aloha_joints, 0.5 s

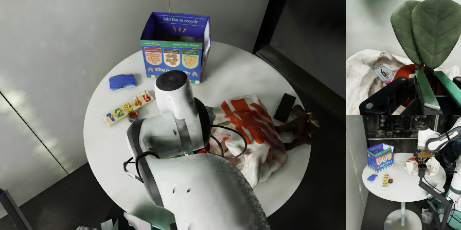R joints 37 -33 -13 -159 -19 126 65, 329 119 172, 7 -10 -99, 47 88 -6, 12. Camera -52 -1 981, 50 21 -84, 40 -92 0
[0.645, -0.574, -0.225, -2.771, -0.328, 2.193, 1.135, 0.14]

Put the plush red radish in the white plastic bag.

[0.574, -0.764, -0.313, -2.925, -0.413, 2.249, 0.867, 0.00]
